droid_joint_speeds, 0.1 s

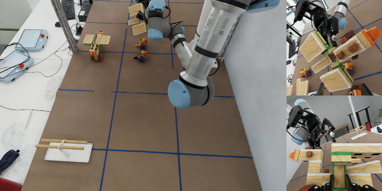R joints 42 -61 81 13 129 44, 430 -78 286, -5 94 -33, 92 -8 -39, 31. L joints -37 -116 -115 -126 -113 27, 413 65 315, 19 -64 -75, -89 21 -40, 77. Camera 385 1124 1007, 2 -57 -82, -100 -4 0

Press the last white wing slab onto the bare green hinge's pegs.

[-0.22, -0.20, 0.79, -1.44, -0.57, -1.16, 1.00, 0.02, 0.13, 0.45, -1.20, -0.05, -1.50, 0.15]
